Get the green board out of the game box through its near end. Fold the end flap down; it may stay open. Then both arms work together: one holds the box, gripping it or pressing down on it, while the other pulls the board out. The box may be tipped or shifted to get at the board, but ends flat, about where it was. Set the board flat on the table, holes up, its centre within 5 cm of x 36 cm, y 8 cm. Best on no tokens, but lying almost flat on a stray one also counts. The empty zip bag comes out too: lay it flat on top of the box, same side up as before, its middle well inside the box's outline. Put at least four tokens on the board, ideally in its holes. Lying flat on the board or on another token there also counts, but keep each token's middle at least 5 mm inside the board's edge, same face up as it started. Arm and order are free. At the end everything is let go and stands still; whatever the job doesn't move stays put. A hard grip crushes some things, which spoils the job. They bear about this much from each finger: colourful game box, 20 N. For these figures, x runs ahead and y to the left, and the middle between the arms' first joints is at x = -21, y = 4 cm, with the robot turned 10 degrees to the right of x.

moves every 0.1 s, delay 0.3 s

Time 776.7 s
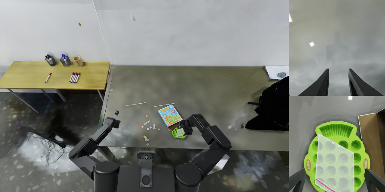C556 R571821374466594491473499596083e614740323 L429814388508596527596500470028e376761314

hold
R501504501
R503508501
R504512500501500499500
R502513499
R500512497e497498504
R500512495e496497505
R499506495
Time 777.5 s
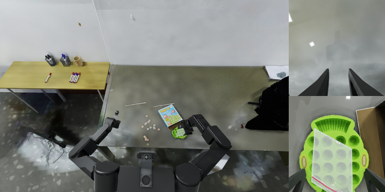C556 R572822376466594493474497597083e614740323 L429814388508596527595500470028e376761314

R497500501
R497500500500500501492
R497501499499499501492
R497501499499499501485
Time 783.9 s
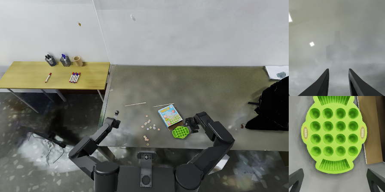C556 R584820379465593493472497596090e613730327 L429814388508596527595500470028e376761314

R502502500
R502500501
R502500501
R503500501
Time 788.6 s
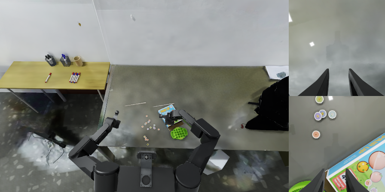C556 R535814392467594507515498599029e599740338 L429814388508596527595500470028e376761314

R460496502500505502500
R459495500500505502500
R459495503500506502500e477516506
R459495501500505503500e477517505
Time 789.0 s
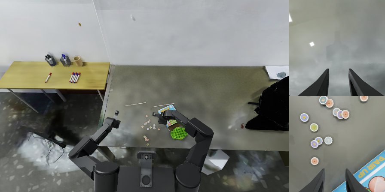C556 R523815394469594509524498597029e593743342 L429814388508596527595500470028e376761314

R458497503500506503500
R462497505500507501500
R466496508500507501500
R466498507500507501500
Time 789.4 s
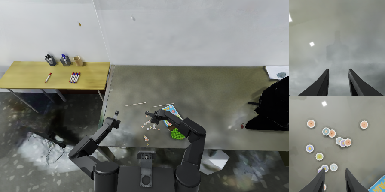C556 R506814396468594512534500594029e582749346 L429814388508596527595500470028e376761314

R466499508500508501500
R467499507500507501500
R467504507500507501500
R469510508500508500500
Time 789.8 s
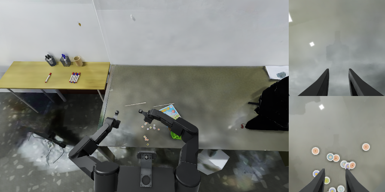C556 R492814399469594515543500590029e571752349 L429814388508596527595500470028e376761314

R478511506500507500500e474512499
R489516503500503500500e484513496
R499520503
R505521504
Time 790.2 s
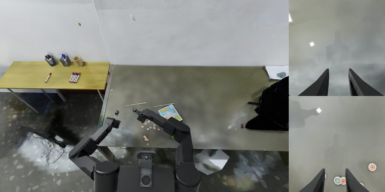C556 R481815401471594518551500586029e560754351 L429814388508596527595500470028e376761314

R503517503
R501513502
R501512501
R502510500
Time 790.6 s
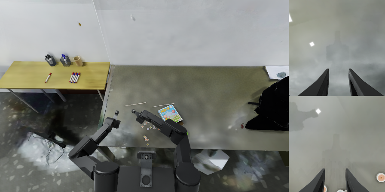C556 R478822402471594519553500585029e555758350 L429814388508596527595500470028e376761314

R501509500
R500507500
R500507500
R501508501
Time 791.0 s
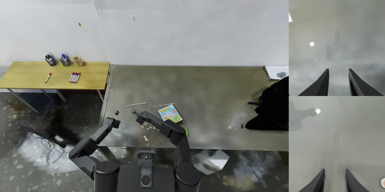C556 R478826402471594519553500585029e553759350 L429814388508596527595500470028e376761314

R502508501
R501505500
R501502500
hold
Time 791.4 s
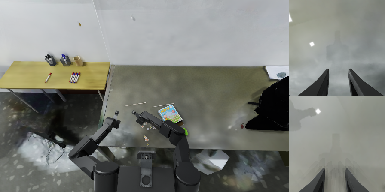C556 R478829402471594519553500585029e552760349 L429814388508596527595500470028e376761314

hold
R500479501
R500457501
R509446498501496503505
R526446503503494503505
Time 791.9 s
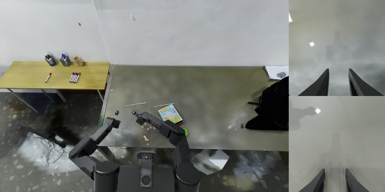C556 R478830402472594518554500584029e553760349 L429814388508596527595500470028e376761314

R543469502503494502509
R543486498502493502506
R538492494501493501500
R537493494501493501507e535499489
